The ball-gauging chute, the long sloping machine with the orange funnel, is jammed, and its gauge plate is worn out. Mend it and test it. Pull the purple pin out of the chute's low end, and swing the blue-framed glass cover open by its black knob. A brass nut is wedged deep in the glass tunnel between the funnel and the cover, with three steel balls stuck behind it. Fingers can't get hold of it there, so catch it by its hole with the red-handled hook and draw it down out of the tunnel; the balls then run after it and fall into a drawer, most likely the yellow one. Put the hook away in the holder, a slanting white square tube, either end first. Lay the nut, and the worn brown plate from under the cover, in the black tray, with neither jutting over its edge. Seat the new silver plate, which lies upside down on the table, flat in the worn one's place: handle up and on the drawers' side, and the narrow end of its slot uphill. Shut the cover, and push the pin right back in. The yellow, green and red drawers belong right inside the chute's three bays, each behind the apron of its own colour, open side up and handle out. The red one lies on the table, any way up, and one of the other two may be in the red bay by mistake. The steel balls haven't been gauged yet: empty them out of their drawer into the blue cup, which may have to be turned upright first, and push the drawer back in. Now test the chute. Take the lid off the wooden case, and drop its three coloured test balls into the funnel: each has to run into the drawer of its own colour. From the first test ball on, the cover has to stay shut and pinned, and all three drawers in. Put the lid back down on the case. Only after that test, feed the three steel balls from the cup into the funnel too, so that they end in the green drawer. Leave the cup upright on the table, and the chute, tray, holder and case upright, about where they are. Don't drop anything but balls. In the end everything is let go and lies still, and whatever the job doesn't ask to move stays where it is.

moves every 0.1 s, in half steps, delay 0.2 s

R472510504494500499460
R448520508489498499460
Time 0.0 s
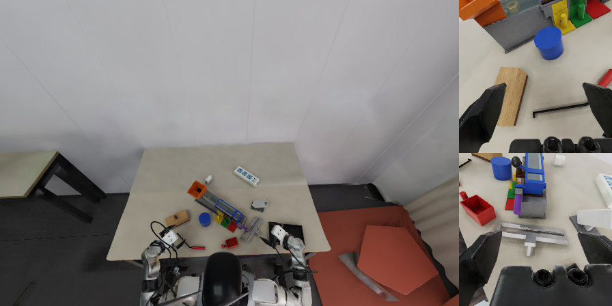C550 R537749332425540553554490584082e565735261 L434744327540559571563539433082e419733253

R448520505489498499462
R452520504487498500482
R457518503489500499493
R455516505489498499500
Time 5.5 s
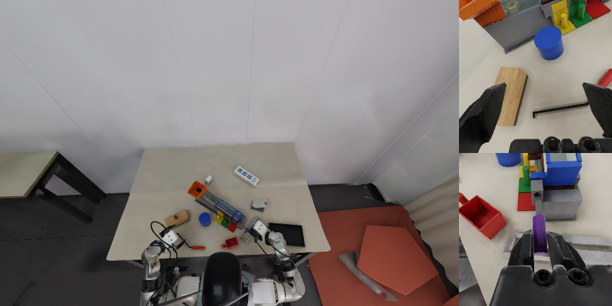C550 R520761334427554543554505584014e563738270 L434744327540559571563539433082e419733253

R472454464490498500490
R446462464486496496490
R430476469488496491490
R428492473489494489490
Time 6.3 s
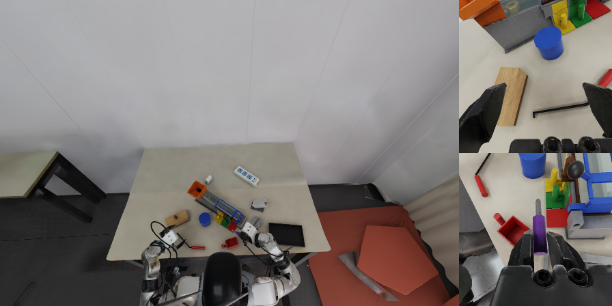C550 R502754328428560534549510587014e558739280 L434744327540559571563539433082e419733253

R456532502494494489490
R447532511498492491490e473496534
R427534514499488493490e462496542
R449528507499490496490
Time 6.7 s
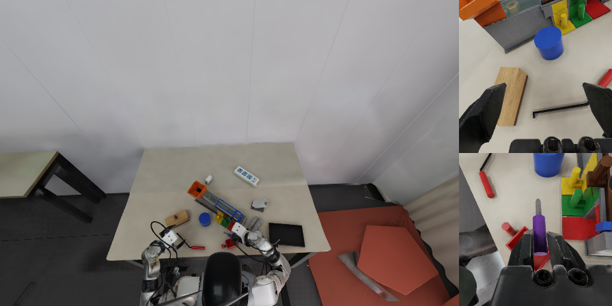C550 R492758328430565529545509589014e551740288 L434744327540559571563539433082e419733253

R445526505500488500490
R440526514504486502490
R425528521507484502490
R448522515506490501490
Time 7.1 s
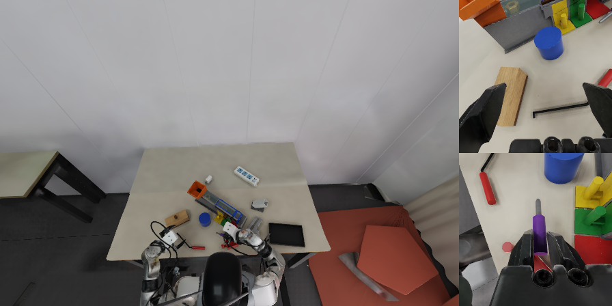C550 R481763330428566523539510592014e546740293 L434744327540559571563539433082e419733253

R448520515508488507490
R440516517510486510490
R429514520513482513490
R448510515510486510490
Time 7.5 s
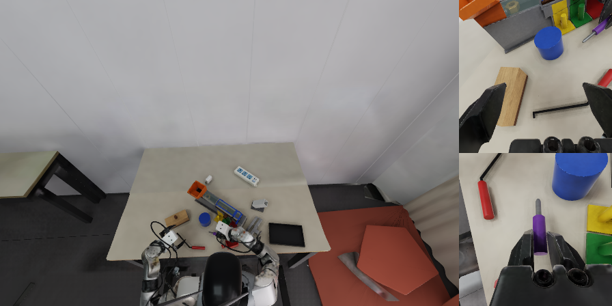C550 R471767332425563520532508594014e540740296 L434744327540559571563539433082e419733253

R460512514510488510490
R463510511510490510490
R462508510510490510490
R469506509509490508490
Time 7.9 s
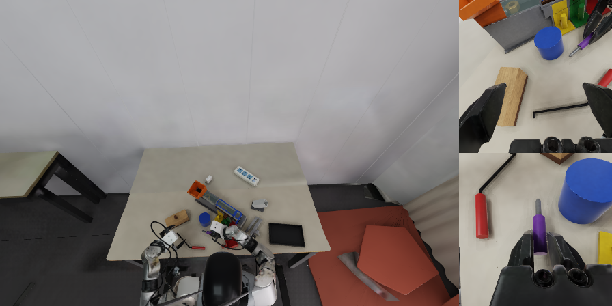C550 R463770335420557518525506597014e535741297 L434744327540559571563539433082e419733253

R479502506507492505490
R487504503505496503490
R490508500504496502490
R489510499504496502490
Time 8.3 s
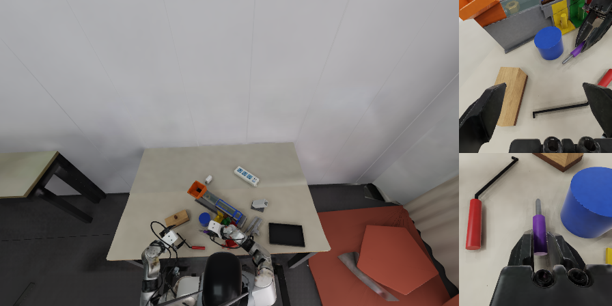C550 R460771336418555517523504597014e532741297 L434744327540559571563539433082e419733253

R492508496
R492506496
R493506495
R495508497
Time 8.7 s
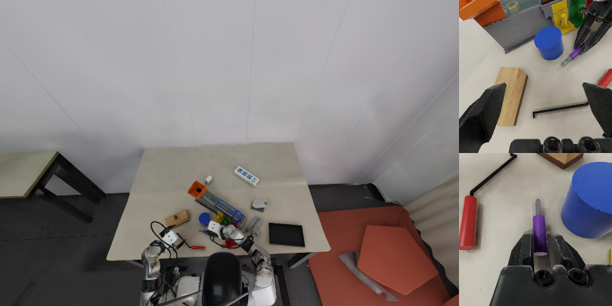C550 R459773336418554517522503597014e531741297 L434744327540559571563539433082e419733253

R493506495
R493500495
R493498495
R493498495
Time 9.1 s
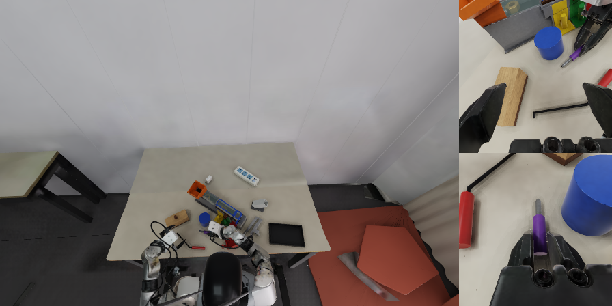C550 R460775336418554517522503597014e531742297 L434744327540559571563539433082e419733253

R493498495
R493498495501498502516
R495498497501498502516
R496498498501498502513
R497498500
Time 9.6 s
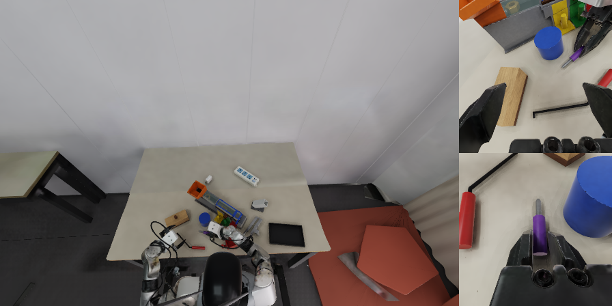C550 R459775336417554517522503598027e531742297 L434744327540559571563539433082e419733253

hold
hold
hold
hold
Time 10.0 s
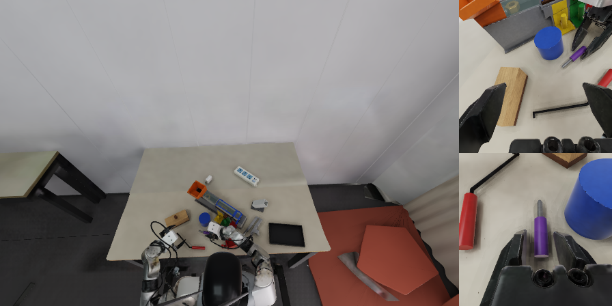C550 R459775336417553516521503598028e532742297 L434744327540559571563539433082e419733253

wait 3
R513482497
R526468495503502500500
R538444496508508504509
R540434499512514509509
R544420504520522512505
R545414508525526516500
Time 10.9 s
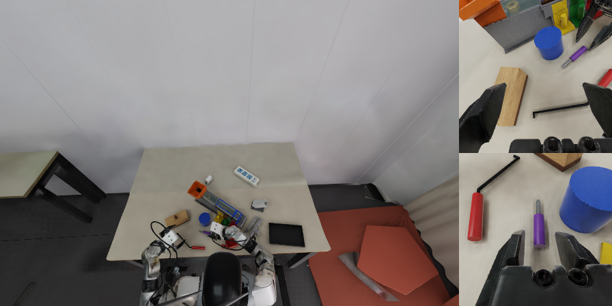C550 R464768335417552521524499597037e537742295 L434744327540559571563539433082e419733253

R547412511528530516500
R548414513528534516500
R548420513528536513500
R551426513528536513500
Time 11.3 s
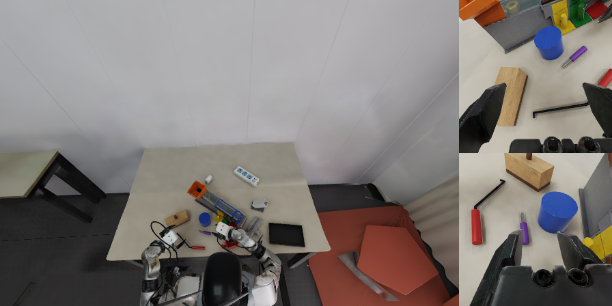C550 R472753337419540542540487591037e544743290 L434744327540559571563539433082e419733253

R551440513527536512500
R554450514526538510500
R552462515526538507500
R554472514528540506500
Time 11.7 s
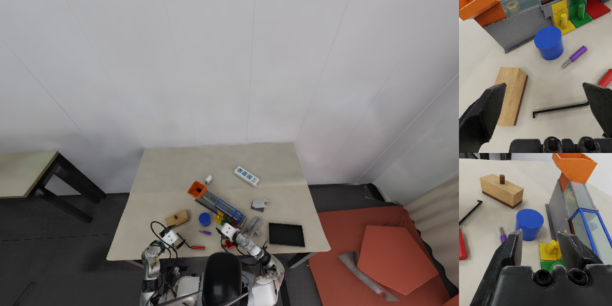C550 R480742339427526563559478578037e546745284 L434744327540559571563539433082e419733253

R554490514528540506500
R549502510528538506500
R542516508525534503500
R533522507518528501500
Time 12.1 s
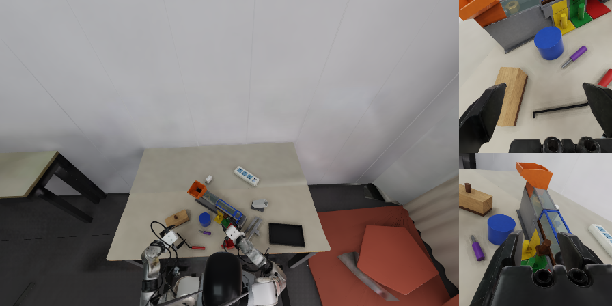C550 R490739342443512581576471558037e547748277 L434744327540559571563539433082e419733253

R527524505514520499500
R520522502512516499500
R512516499507510499500
R509516498504508499500
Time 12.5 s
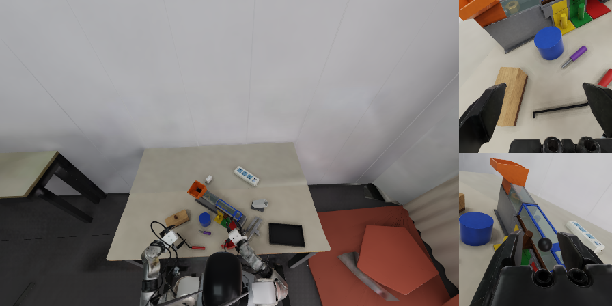C550 R495742343455503589584466543037e548750271 L434744327540559571563539433082e419733253

R509516498503508500500
R510520497503508500500
R510520497503508500500
R510520497504508499500
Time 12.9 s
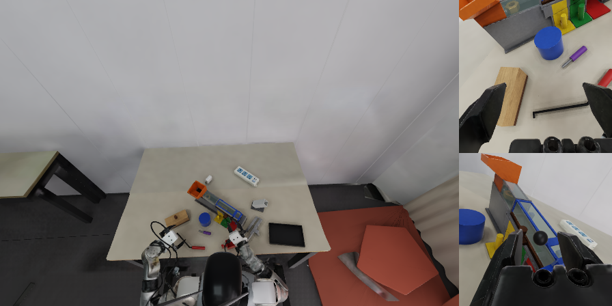C550 R497744344460500592586465538037e548750269 L434744327540559571563539433082e419733253

R508516497
R503512495
R501508494
R501508494
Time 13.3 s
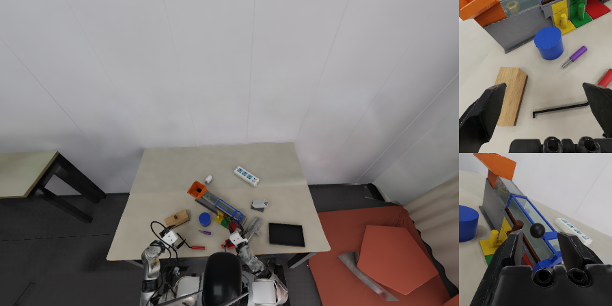C550 R499746344463498593587464534037e547750267 L434744327540559571563539433082e419733253

R501508494
R501506494
R499504496
hold
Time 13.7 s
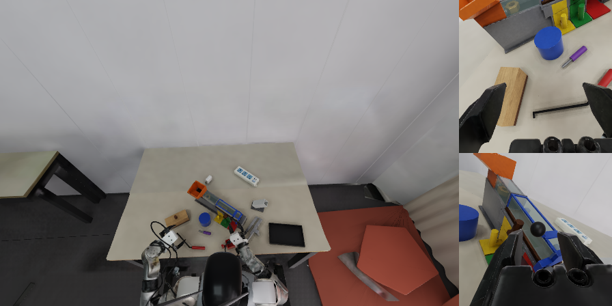C550 R499746343463498593587464534037e547750267 L434744327540559571563539433082e419733253

hold
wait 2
R496500511
R492498522
R490500526
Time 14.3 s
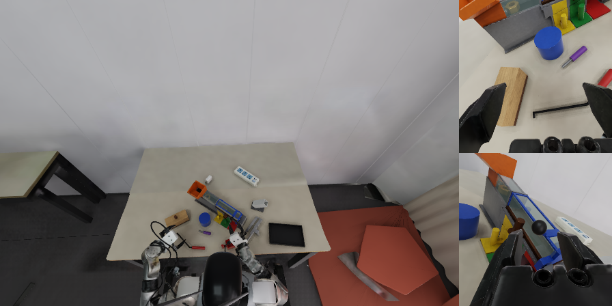C550 R498746343463498593587464534037e547750267 L434744327540559571563539433082e419733253

R495504519
R498504517
R496502518
R495500519
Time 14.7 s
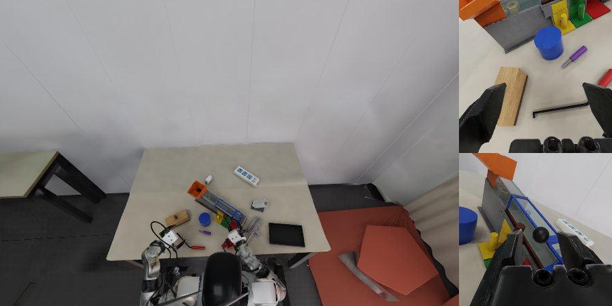C550 R497746346463498593587463534037e545751270 L434744327540559571563539433082e419733253

R496500518
R498502517
R498500514
R499500511
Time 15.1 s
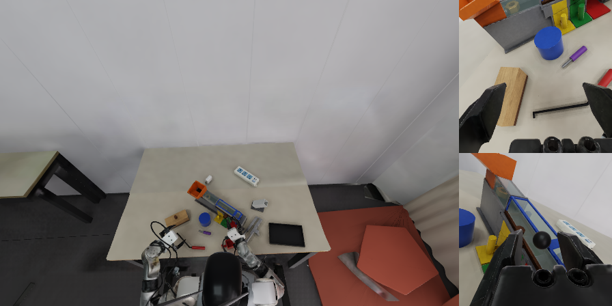C550 R496746349463498593587463534037e544751272 L434744327540559571563539433082e419733253

R501498507
R502500506
R501498504
R501498504
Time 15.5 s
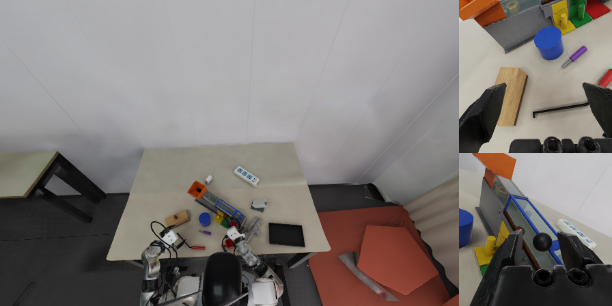C550 R496747350463499593587463534037e544751273 L434744327540559571563539433082e419733253

R501496504
R500498503
hold
R500500500500500503477
R500498500500500503477
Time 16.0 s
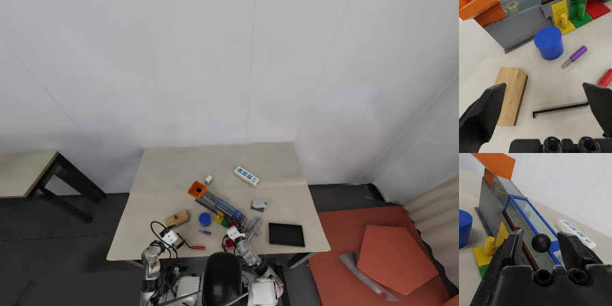C550 R496747350463499593587463534037e544751273 L434744327540559571563539433082e419733253

R500498500500500500486
R497500500500498500494
R500500500500498500494
R500500500500500500494
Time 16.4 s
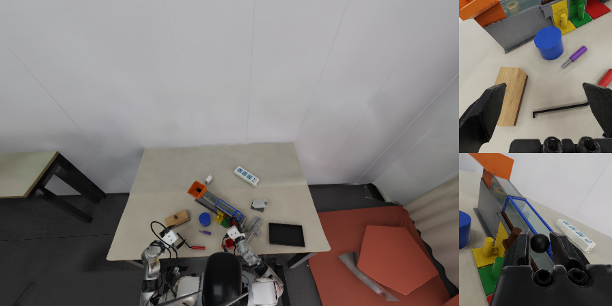C550 R496746350464498593587464533020e544751274 L434744327540559571563539433082e419733253

R500500500500500500504
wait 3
R506488508488498507500
R512476516478496514500
R521466524468494520500
R525464529464494523500
R529470533463492524500
R528474536463492527500
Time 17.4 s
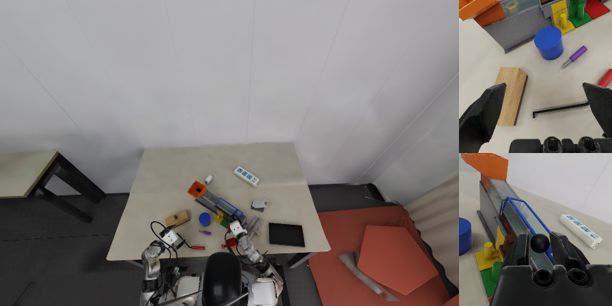C550 R499742354461510591589478541020e544749278 L434744327540559571563539433082e419733253

R529480541463492527500
R531486542463494527500
R530492545463494527500
R527498545461494528500
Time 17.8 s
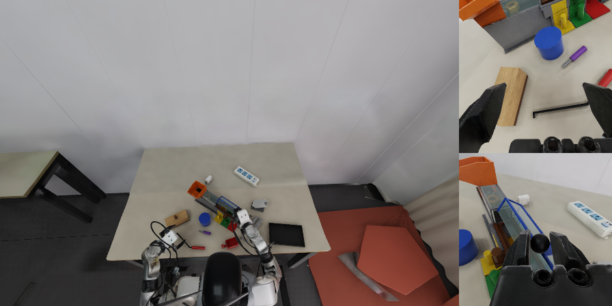C550 R504740361454524586588501547020e544746286 L434744327540559571563539433082e419733253

R526506546461492528500
R523514543461492528500
R514510527475494520500
R510514523476496519500
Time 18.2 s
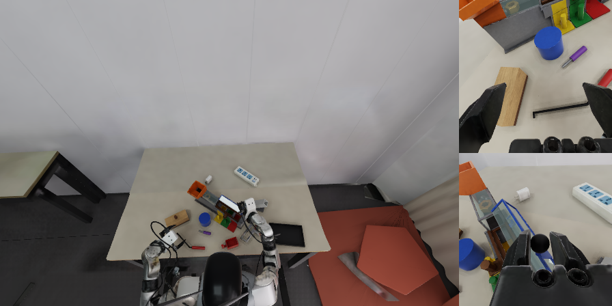C550 R509741369447535578585524547020e544740294 L434744327540559571563539433082e419733253

R509516521477494516500
R509518521477494516500
R505518516480494513500
R503516513483496511500
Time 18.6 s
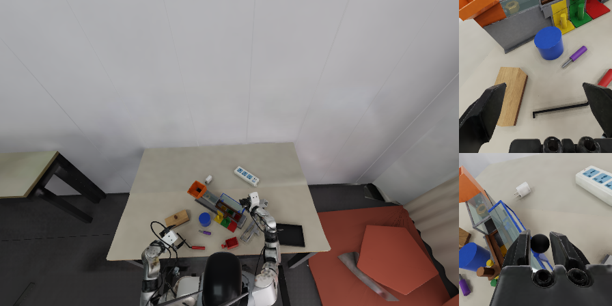C550 R511744373442539571581539545020e544735299 L434744327540559571563539433082e419733253

R501516512483496508500
R500516510485496507500
R498512504489496506500
R497512502489496506500
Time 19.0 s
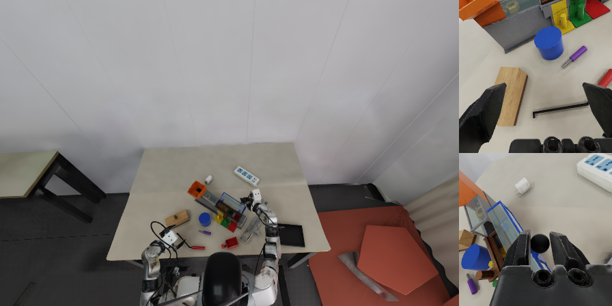C550 R512746376439542567578547542020e544731302 L434744327540559571563539433082e419733253

R497514502489496506500
R497512502489496506500
R494510499492496503500
R495506497496496501500
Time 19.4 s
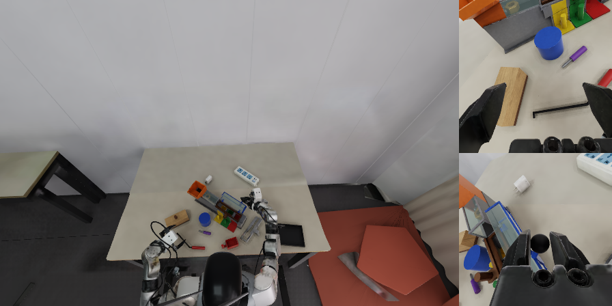C550 R513748377437542565576551540020e544728304 L434744327540559571563539433082e419733253

R493504495
R492502493
R493502495
R493502495
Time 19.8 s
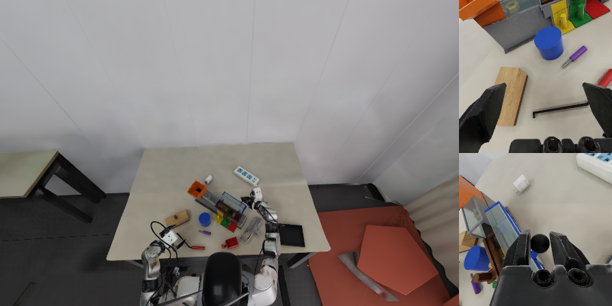C550 R513748377437542565576552540020e543728304 L434744327540559571563539433082e419733253

R495500497498498501514
R495500497498498501514
R498496504501502502510
R508492507
R508492507
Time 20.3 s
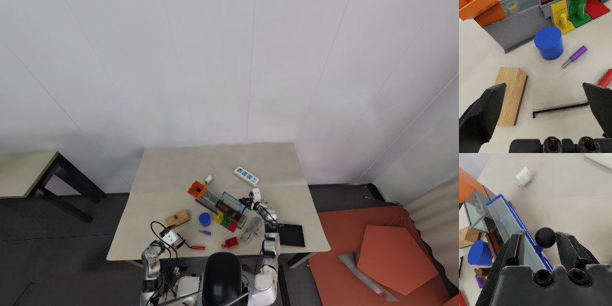C550 R511750376434544561574554541033e543728304 L434744327540559571563539433082e419733253

R507492505
R505498503
R504498502
hold
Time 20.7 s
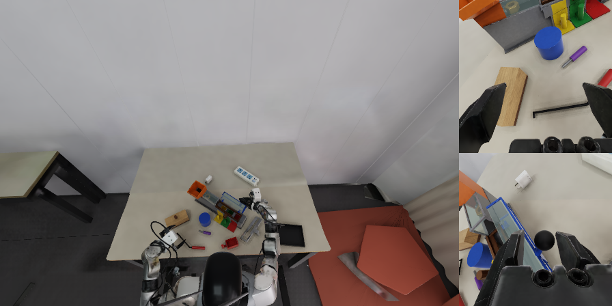C550 R511749376435543563575553540033e543728304 L434745327540559571563539433082e419733253

hold
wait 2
R505498493
R510492490
R514488486
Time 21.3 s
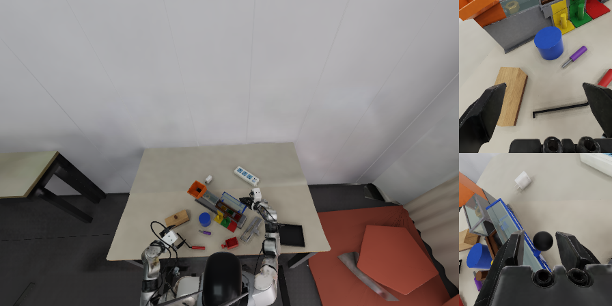C550 R512749376436544563575553540033e544728304 L434745327540559571563539433082e419733253

R513488485
R512490483
R511488481
R507484477502496499500
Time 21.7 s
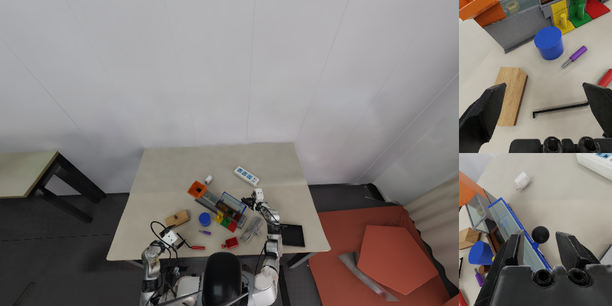C550 R515747374436544563575552540033e546728303 L434745327540559571563539433082e419733253

R503478472505492496500
R494476467505488493500
R489476463505486491500
R478478456505482491496
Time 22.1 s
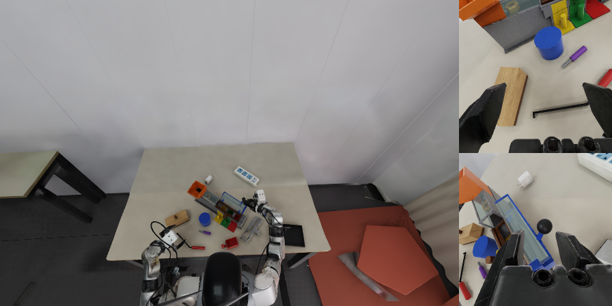C550 R516743370435544562575550544033e548729301 L434745327540559571563539433082e419733253

R475480451506480488500
R460486442506476485500
R452490436508474484500
R464496454504482489500
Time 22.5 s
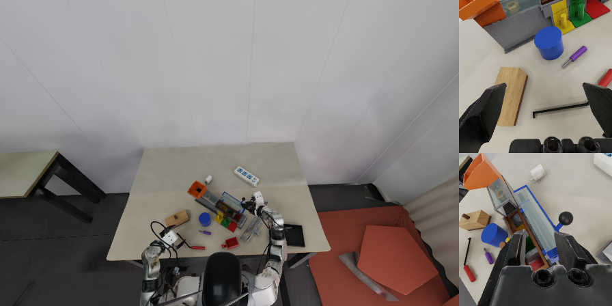C550 R511739362431546556573542554030e550730299 L434745327540559571563539433082e419733253

R460502455504480489500
R451508454503478488500e503500498
R445510449504476486500e504498499
R440518446502474486500
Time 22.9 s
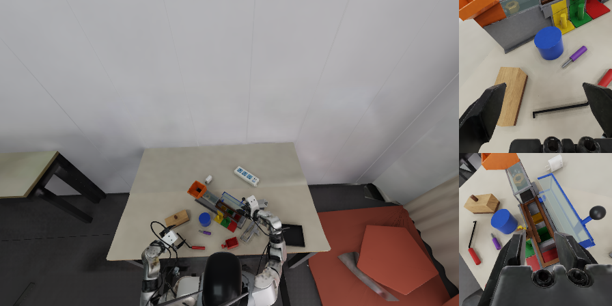C550 R504738354429550550568533565030e549731299 L434745327540559571563539433082e419733253

R432518446503472488500
R435522447504472486500
R436526448504472486500e488500507
R436530451503472488500e491498507
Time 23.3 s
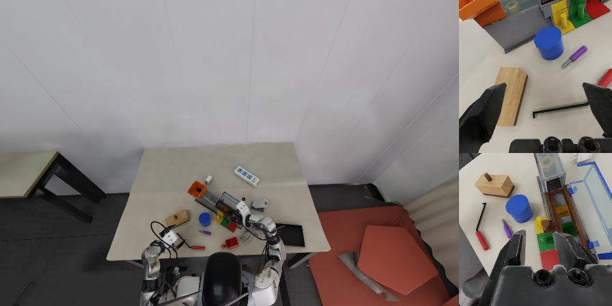C550 R492740345426555539559526576030e548731300 L434745327540559571563539433082e419733253

R432532449503472490500
R453522466501482494500
R454524467503482495500
R451532467502480493500e488498507
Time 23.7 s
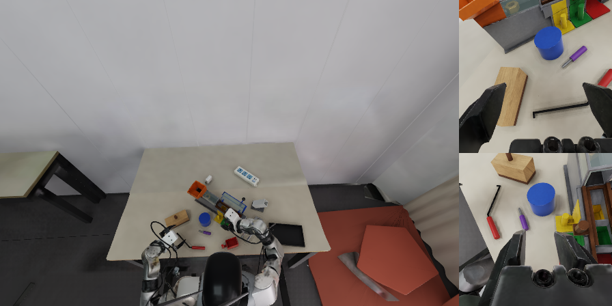C550 R482745336424559528548520586030e545731301 L434745327540559571563539433082e419733253

R438538460505474493500e480498510
R457530471502482496500
R457534471502482496500
R452540471503480498500
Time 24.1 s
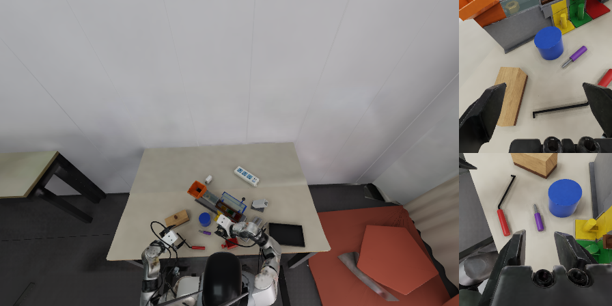C550 R473750330424561520537516592030e542731303 L434745327540559571563539433082e419733253

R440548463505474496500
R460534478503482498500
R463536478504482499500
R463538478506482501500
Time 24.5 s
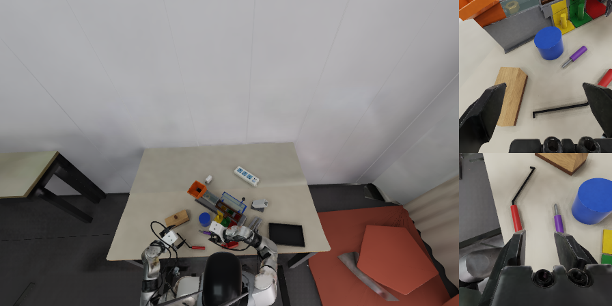C550 R465756324423563511524513596030e538733303 L434745327540559571563539433082e419733253

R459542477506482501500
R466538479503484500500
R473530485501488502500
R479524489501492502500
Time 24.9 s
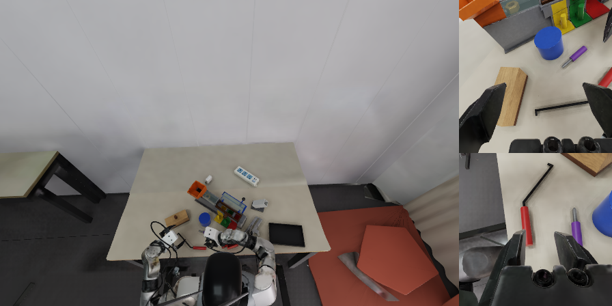C550 R459762320422563504514511598030e535734303 L434745327540559571563539433082e419733253

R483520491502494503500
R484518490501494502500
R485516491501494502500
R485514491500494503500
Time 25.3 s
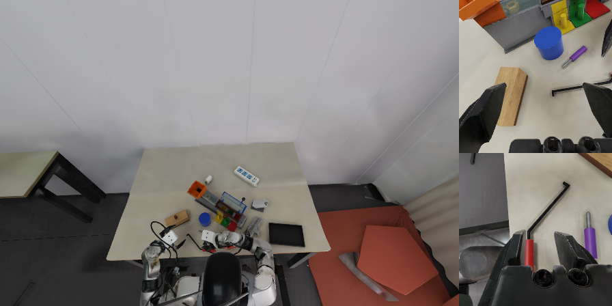C550 R456766318422563501509509599030e533734303 L434745327540559571563539433082e419733253

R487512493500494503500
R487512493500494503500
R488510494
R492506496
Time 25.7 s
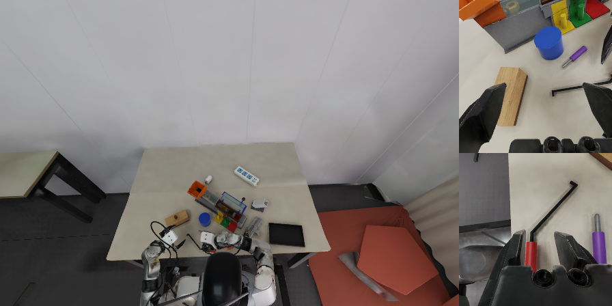C550 R454768317422563498505509599030e532735303 L434745327540559571563539433082e419733253

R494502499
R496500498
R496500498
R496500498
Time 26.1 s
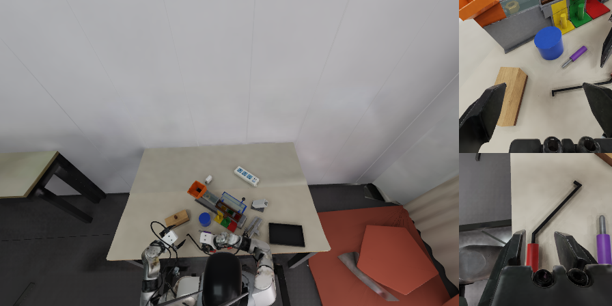C550 R454769316422562498504509600030e532735303 L434745327540559571563539433082e419733253

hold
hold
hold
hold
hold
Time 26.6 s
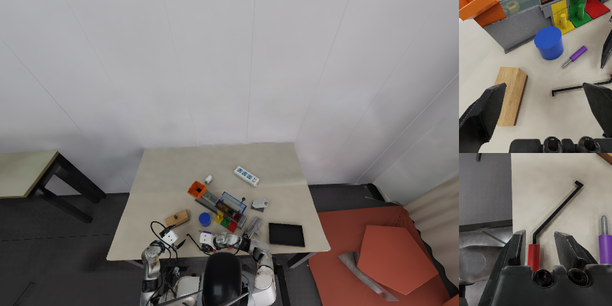C550 R453769316422562498504509599030e532736302 L434745327540559571563539433082e419733253

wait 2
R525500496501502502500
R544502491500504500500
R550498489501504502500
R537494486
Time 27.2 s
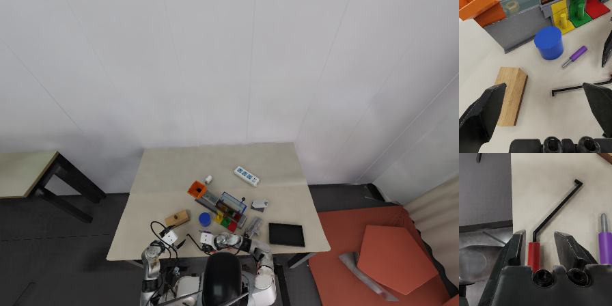C550 R458770316422562499506509599030e534736301 L434745327540559571563539433082e419733253

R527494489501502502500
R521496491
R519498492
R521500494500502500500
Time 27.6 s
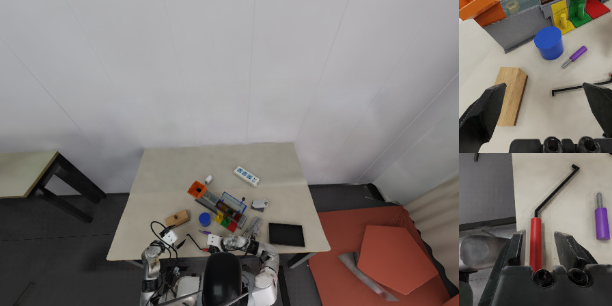C550 R463769314421561500507509599030e541737299 L434745327540559571563539433082e419733253

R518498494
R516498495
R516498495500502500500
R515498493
